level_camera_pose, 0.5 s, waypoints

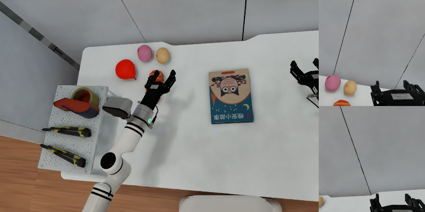R 242 748 337, -20 31 93, 96 26 12, 63. L -176 724 345, 38 22 90, 88 -38 -28, 63. Camera 919, -24 92 30, 97 26 0
R560687334480531593596526512063 L456681336538522590588462472063

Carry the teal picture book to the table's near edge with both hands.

R538698321452564560587542525063 L480696322554564555584452474063
